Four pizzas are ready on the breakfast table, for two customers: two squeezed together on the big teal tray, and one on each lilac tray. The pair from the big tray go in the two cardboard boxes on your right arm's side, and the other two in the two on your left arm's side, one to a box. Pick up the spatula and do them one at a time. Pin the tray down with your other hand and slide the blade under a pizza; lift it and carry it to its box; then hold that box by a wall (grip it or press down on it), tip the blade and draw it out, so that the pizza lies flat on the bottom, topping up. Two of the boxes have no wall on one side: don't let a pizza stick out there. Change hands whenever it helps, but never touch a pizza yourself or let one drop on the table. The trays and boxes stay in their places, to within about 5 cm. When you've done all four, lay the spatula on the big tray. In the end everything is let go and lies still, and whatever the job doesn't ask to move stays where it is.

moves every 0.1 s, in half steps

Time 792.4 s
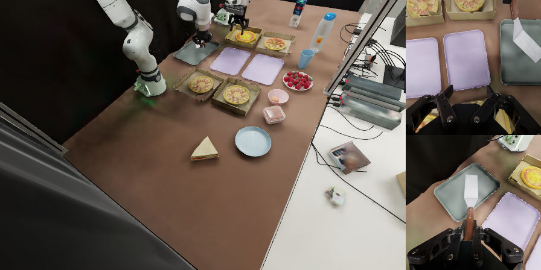C556 R485682553495592538598498518023e397550503 L547682583487598484421499562087e550551691

R464574550509496504490
R476562537508496506490
R486566530509496509490
R493562527509498509490
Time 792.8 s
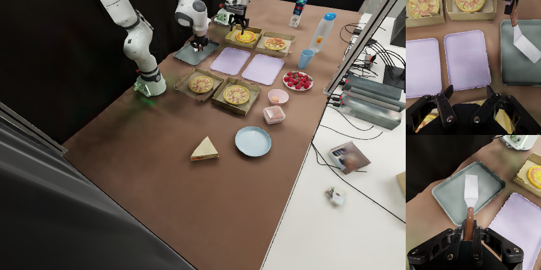C556 R482690555495592539598497519023e403550502 L547682583487598483421500562087e550551691

R497562528508498506490
R497546528507498507490
R496542529507496507490
R498534533508496506490
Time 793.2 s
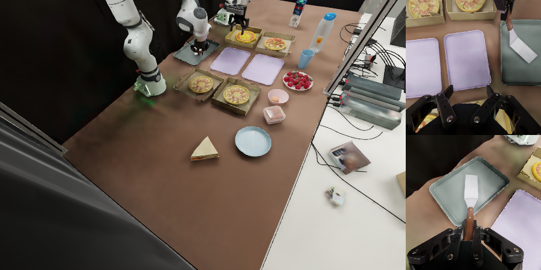C556 R481697554494591540598498518023e412550502 L547682583487598483421500562087e550551691

R501530533508498506490
R502528531507498505490
R502524531507498505490
R502522531507498505490
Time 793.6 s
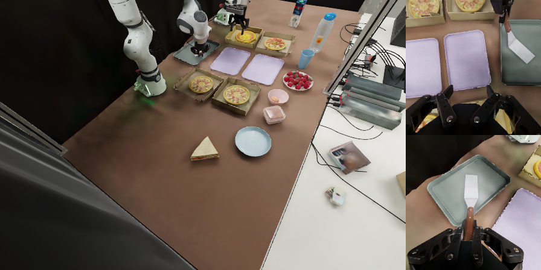C556 R481700554494591541598498518023e417550501 L547682583487598483421500562087e550551691

R501524533508496506490
R502522531507496505490
R502520531507498505490
R504518530507498505490
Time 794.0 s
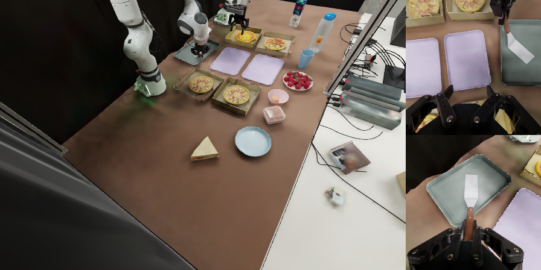C556 R481701554494591542598498519023e419551501 L547682583487598483421500562087e550551691

R502516528507498505490
R502514528507498505490
R501512526507498505490
R501510526505498503490
